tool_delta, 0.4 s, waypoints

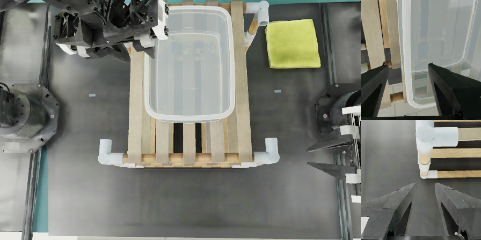R 230 516 35, -64 77 0, 0 0 100, 18. L -77 412 192, 29 96 0, 96 -29 -1, 39. Camera 811, -2 98 20, 100 2 0

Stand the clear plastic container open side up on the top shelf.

done
